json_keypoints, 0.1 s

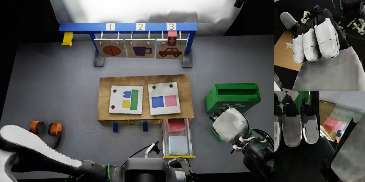R 284 -282 67, -4 8 -100, -88 -48 0, 81, tips 36 129 70, 40 21 79, 26 76 4, 40 74 -8, 53 73 -26. L 158 -97 94, -4 -40 -92, -23 -89 40, 30, tips 36 -101 71, 36 -45 73, 20 -73 12, 33 -72 -2, 47 -71 -16. Camera 145 -4 862, 35 6 -93, -1 -100 -7
{"right": {"points": [289.4, -291.7, 186.5, 328.6, -258.0, 66.9, 239.6, -306.7, 67.1], "thumb": [35.5, 128.7, 70.5], "index": [40.1, 21.0, 78.5], "middle": [26.1, 75.8, 4.2], "ring": [39.7, 73.6, -8.2], "little": [53.0, 73.2, -25.9]}, "left": {"points": [162.8, -49.5, 203.8, 152.1, -119.7, 103.9, 163.8, -74.9, 83.9], "thumb": [36.4, -101.5, 70.7], "index": [35.9, -44.8, 73.0], "middle": [19.9, -72.7, 11.9], "ring": [33.2, -71.7, -2.1], "little": [47.3, -71.2, -15.5]}}

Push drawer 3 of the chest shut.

{"right": {"points": [289.2, -291.7, 186.5, 330.4, -256.7, 66.9, 237.3, -307.8, 67.1], "thumb": [35.6, 128.3, 70.5], "index": [40.2, 21.6, 78.5]}, "left": {"points": [162.8, -47.5, 196.1, 155.3, -118.0, 96.3, 166.5, -74.9, 76.8], "thumb": [36.3, -102.2, 70.9], "index": [35.9, -44.3, 73.2]}}
